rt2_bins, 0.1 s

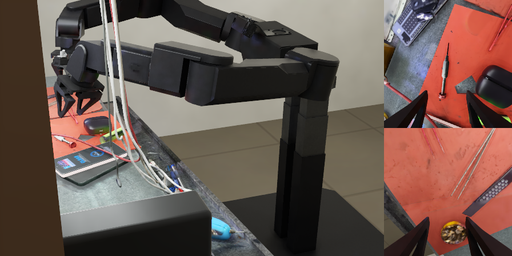R 663 -242 55, 9 8 -99, 93 -35 6, 51. L 703 77 91, 34 -21 -92, -84 -50 -20, 55. Base. Camera 846 1441 649, -29 -86 -41, -95 32 0

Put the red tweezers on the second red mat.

0 128 141 126 126 130 136 125 121 131 132 127 127 128 108 128 128 128
